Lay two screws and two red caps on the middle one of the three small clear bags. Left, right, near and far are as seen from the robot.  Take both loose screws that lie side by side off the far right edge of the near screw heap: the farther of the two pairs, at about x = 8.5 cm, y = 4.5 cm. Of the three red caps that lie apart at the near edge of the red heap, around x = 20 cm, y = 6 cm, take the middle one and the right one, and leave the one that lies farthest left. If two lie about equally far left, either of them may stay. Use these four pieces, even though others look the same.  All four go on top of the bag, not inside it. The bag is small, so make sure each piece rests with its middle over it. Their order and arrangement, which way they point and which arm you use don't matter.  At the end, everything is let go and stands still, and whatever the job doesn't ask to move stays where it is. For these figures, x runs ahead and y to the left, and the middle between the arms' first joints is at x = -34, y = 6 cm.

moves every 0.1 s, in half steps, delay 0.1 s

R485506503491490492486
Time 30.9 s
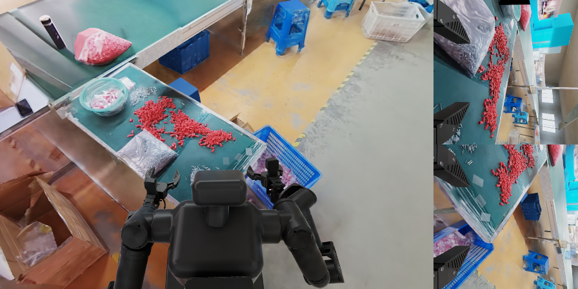C556 R558764399484557581598500519108e599747279 L442770397509528596600501490108e429743249

R471510504479480485486
R461502522481476482475
R452496533484478484481e510508664
R437508529482478485475e552466650
R437526523477476481482e566440646
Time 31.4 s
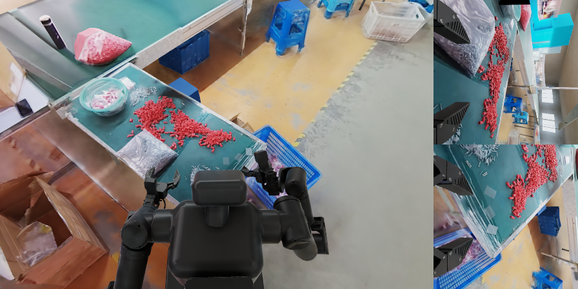C556 R548768400479572566593493536082e597753306 L442770397509528596600501490108e429743249

R456522515485482487488
R459518512486484486482
R444524514482480485485e510444610
R456518515486484489489e511446587
R462516515487484487482
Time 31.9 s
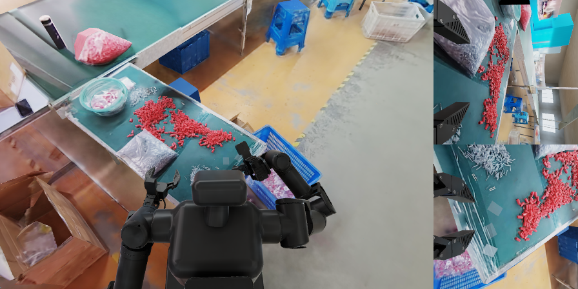C556 R534774403479585549584491553056e604741333 L442770397509528596600501490108e429743249

R446524512482480485485
R453516513486484489489e473458576
R453516516487484487482e470450577
R451524519483482483485
R456516513486484489489
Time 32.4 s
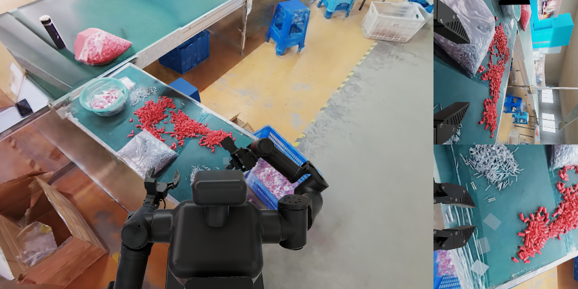C556 R522780405483593533574491566034e598730352 L442770397509528596600501490108e429743249

R460514514489486488492
R459520512486484489494e450450557
R457518511486484489500e450444554
R484504516496492492500
R485506508494492492500
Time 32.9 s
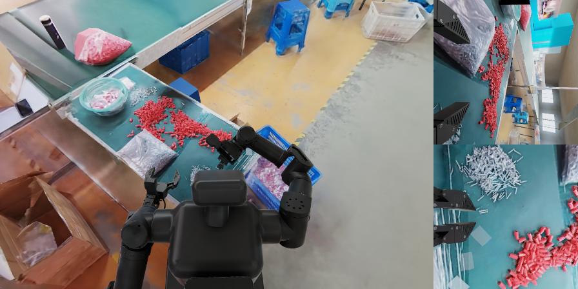C556 R512785407488597519564493576023e584721366 L442770397509528596600501490108e429743249

R483514504489490491500e462460531
R478510505489488491500e459454531
R490504512495490491500
R489504507495494493500
R490508502492492494500
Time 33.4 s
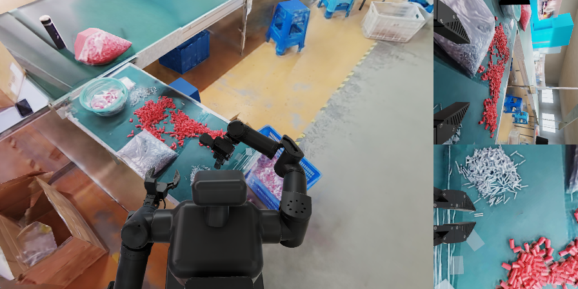C556 R508788408494599510557495582022e575713372 L442770397509528596600501490108e429743249

R490510502488488493500e455460520
R489508504486486491500e453438526
R497502513493488489500
R501498508498494493500
hold
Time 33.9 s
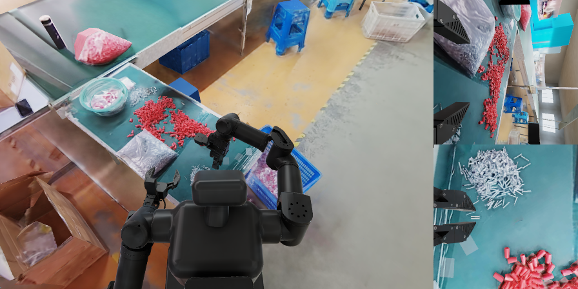C556 R506790408499600500549500587022e565706376 L442770397509528596600501490108e429743249

hold
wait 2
R499506502
R499512502
R499512502
R497514500e501478506
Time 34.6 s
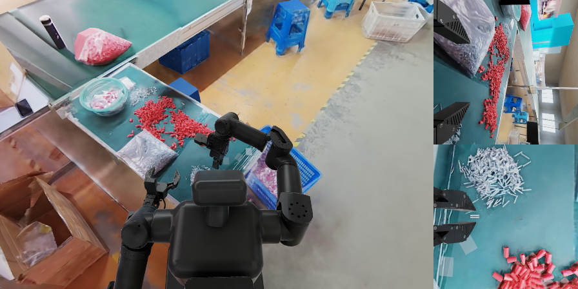C556 R506791409500600500549500587022e564705376 L442770397509528596600501490108e429743249

R497514500e499472507
R509508508
R506510505
R500514503
R500514500e499476504
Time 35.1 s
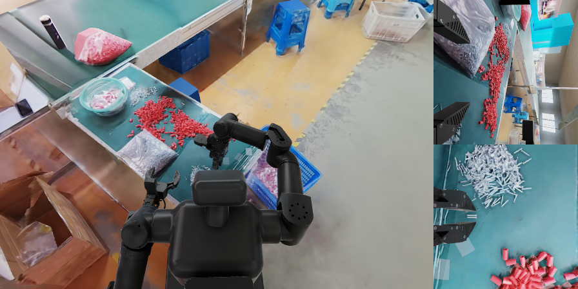C556 R506794409500600500549500587022e564702377 L442770397509528596600501490108e429743249

R500510497e498470506
R508502506
R503504503
R500506500
R498506499e495482503
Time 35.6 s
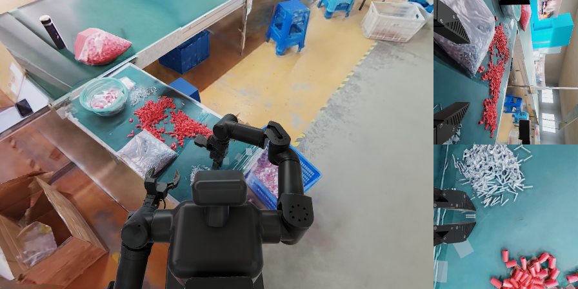C556 R506796409500600500549500587022e564699377 L442770397509528596600501490108e429743249

R498508499e495478503
R505504504
R503506503
R500508500
R500500500
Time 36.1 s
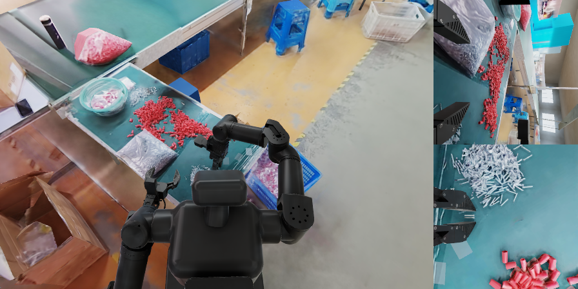C556 R506797409500600500549500587022e564696378 L442770397509528596600501490108e429743249

hold
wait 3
R500502500500500500483
R500502500500500500483
R498500499500500500488
R498502496
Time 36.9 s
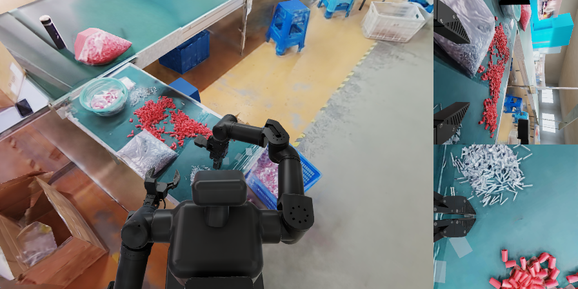C556 R506797410500600501549500587006e564696378 L442770397509528596600501490108e429743249

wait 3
R498496499499500502505
R498490499
R500470500
R500452503
R499464507e503468503
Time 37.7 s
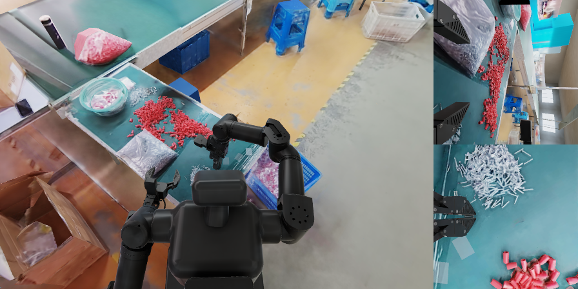C556 R506794408500600499549501587006e564695378 L442770397509528596600501490108e429743249

R501486506e499480502
R505498504
hold
R500496503
R500496503
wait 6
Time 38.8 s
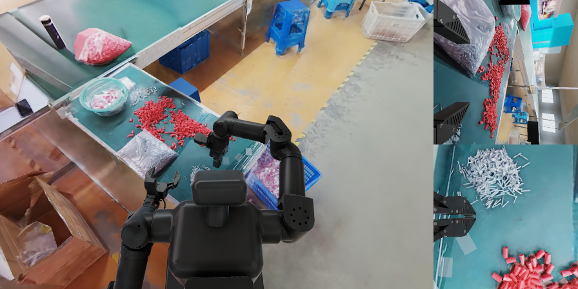C556 R506791409499600500549500587006e565691378 L442770397509528596600501490108e429743249

R518492512500516500500
R536486522500530500500
R555488537501534498500
R561492540501530498500
R556496536501524498500
R557502534500524500500
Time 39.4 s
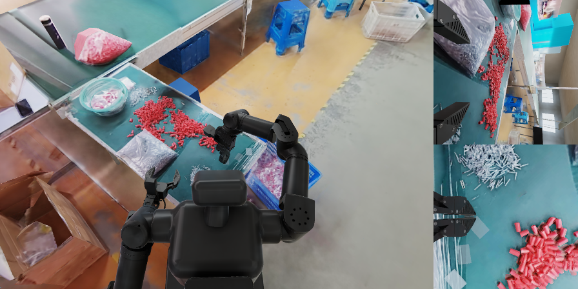C556 R516788415500600500567500574006e571690378 L442770397509528596600501490108e429743249

R560506537500524500500
R563506537501524498500
R536506519500514500500
R530512514500514500500
R528518516498518499500
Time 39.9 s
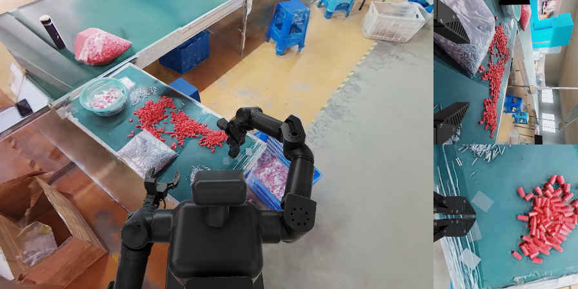C556 R528789423500600501579500561006e577690377 L442770397509528596600501490108e429743249

R536520517498518499500e504502498
R525516513500514500500
R521510509501510498500
R515506507501506498500
R509510502498506499500
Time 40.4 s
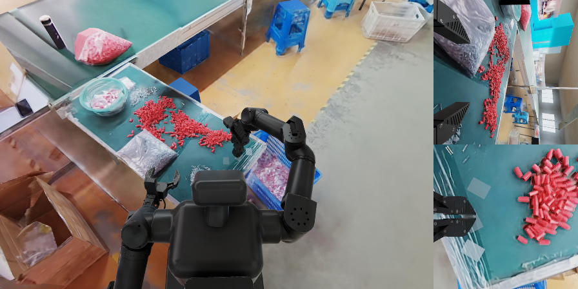C556 R534792427500600501586500551006e579691377 L442770397509528596600501490108e429743249

R506514502498508499500
R504518501500508500500
R503518500500506500500
R506518499498506499500
R506512499
